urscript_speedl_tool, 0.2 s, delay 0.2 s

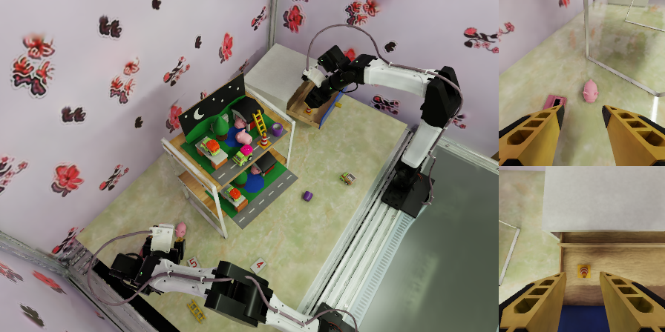R 222 868 812, -44 85 28, 53 0 85, 43. L -245 952 315, 5 60 80, 99 6 -11, 53. Camera 1024, 0 86 52, 100 0 0

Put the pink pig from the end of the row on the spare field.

speedl(in_tool([0.000, 0.000, 0.000, 0.00, 0.00, 0.00]), a=5) # right
rq_move(138) # right
speedl(in_tool([-0.002, -0.007, -0.010, 0.02, -0.01, -0.02]), a=5) # left
rq_move(108) # left
